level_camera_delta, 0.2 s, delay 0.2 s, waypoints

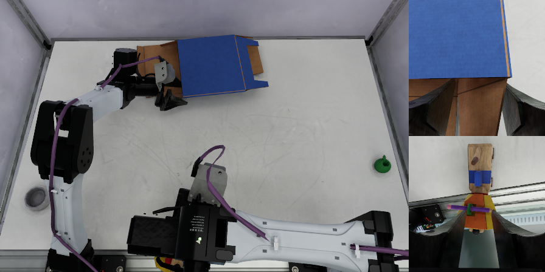R -35 666 105, -4 88 47, 97 15 -20, 36. L -74 802 518, 95 28 15, 13 10 -99, 56. Camera 869, -1 91 42, 100 1 0

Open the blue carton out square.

R500500501501501500501 L502480501506499500501
